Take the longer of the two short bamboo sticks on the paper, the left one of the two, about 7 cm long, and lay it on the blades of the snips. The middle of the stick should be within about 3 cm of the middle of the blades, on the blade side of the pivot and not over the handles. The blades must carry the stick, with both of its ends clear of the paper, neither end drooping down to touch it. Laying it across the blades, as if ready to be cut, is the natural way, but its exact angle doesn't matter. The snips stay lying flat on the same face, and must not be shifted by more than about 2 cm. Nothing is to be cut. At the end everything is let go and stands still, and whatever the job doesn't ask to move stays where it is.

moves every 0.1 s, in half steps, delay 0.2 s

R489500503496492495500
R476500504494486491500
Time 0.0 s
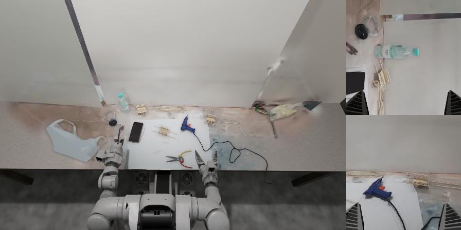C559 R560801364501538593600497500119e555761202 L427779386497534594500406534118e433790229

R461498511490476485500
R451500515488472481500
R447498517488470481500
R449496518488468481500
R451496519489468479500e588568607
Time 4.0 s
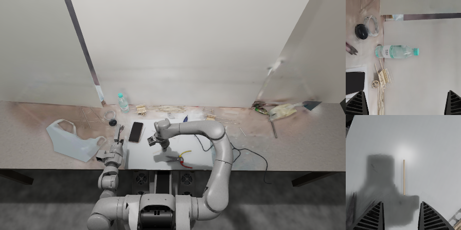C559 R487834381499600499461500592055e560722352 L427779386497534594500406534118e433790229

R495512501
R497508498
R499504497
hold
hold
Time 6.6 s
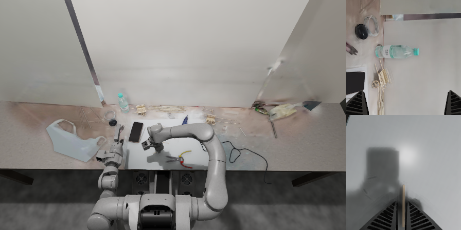C559 R478844378500600498460502592012e550731353 L427779386497534594500406534118e433790229

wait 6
R499500502500500500495
R499500502500500500495
R499500502500500500495
R500500500500500500496
hold
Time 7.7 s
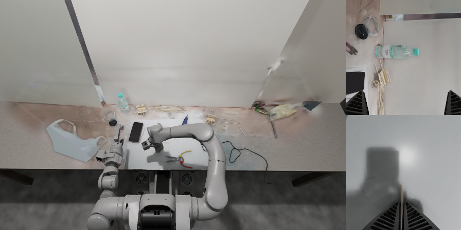C559 R478845378500600498460502592003e550731353 L427779386497534594500406534118e433790229

hold
hold
hold
R500500500500500500508
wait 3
R507484497500496500500
R514466492500492500500
R523460493500478500500
R528466491503466499500
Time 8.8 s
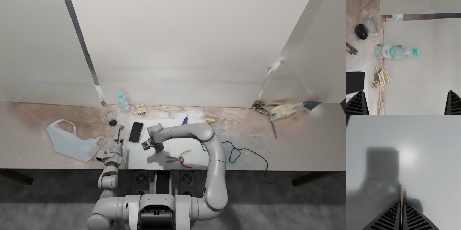C559 R479842377500600497457502590002e552729353 L427779386497534594500406534118e433790229

R532472489502462501500
R533474487500462500500
R536480487500462500500
R534482486502462501500
R535486484500462500500
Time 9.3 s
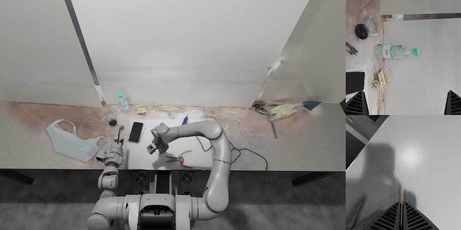C559 R487837373501600498431502572002e561719352 L427779386497534594500406534118e433790229

R535490484500462500500e543484486
R535494484500462500500e543490486
R538500479499464502500
R536502482499464502500
R532502486500466500500
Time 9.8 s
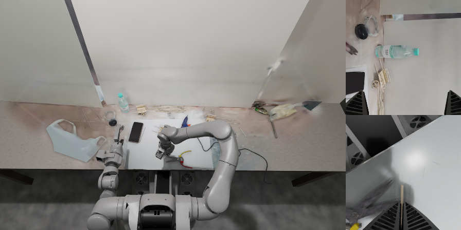C559 R496837367501600498410502544002e570715349 L427779386497534594500406534118e433790229

R519500493500478500500
R510504495500488500500
R511510497502490501500
R512512496502492501500
R509508496500494500500
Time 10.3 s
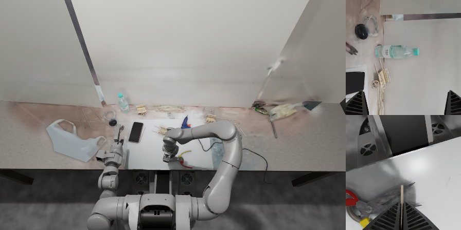C559 R502839365502600499404502527002e575713348 L427779386497534594500406534118e433790229

R505504499500494500500
R505506499
R507506500500496500500
R505506499500494500500
R505506499
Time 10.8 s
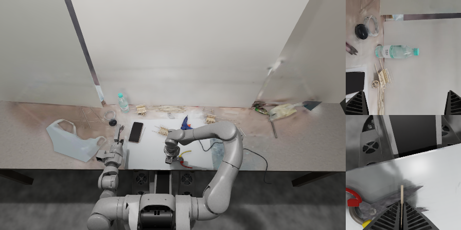C559 R504841363502600499402502522002e576713347 L427779386497534594500406534118e433790229

R503504499
hold
hold
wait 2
R499498502500500500522
R499498502500500500522
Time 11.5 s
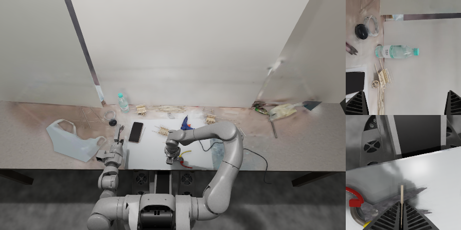C559 R504842363502600499402502520002e577713347 L427779386497534594500406534118e433790229

R499496502500500500515
R499494502
R499476502
R499460502
R496436502502500501540
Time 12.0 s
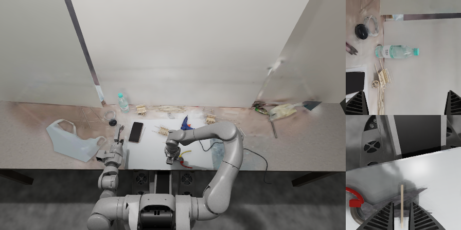C559 R505841363502600498402502520023e577712346 L427779386497534594500406534118e433790229

R498422503502500501540
R497418505502500501540
R499424506500500500540
R498454503500500500540
R497480505502500501535
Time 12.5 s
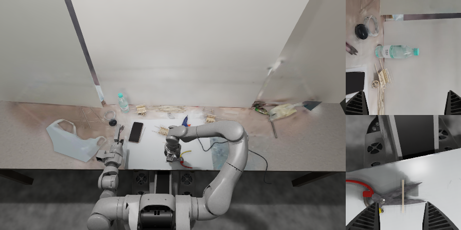C559 R505825363502600498402502520085e580705344 L427779386497534594500406534118e433790229

R499494502502500501520
R499494502500500500509
R498496503
R498496503
R497496501
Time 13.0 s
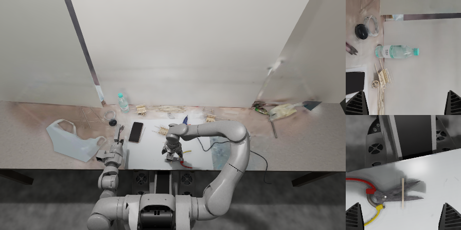C559 R505823363502600499402502520119e581703343 L427779386497534594500406534118e433790229

hold
hold
hold
hold
hold
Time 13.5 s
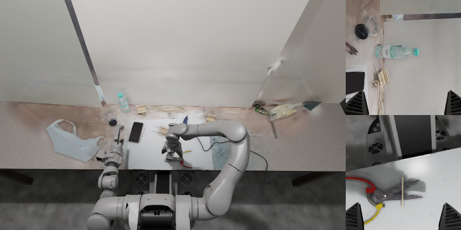C559 R504822363502600499402502520119e580703343 L427779386497534594500406534118e433790229

hold
hold
hold
hold
hold
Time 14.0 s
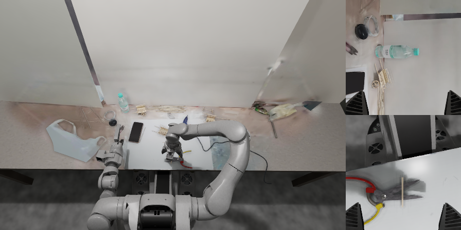C559 R504822363502600498402502520119e580703343 L427779386497534594500406534118e433790229

hold
hold
hold
hold
hold
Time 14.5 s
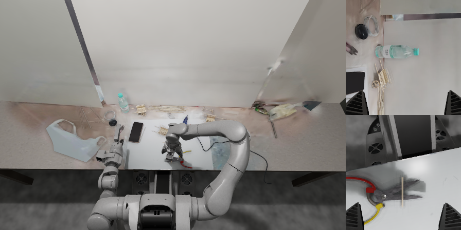C559 R504822363502600498402502520119e580703343 L427779386497534594500406534118e433790229

done
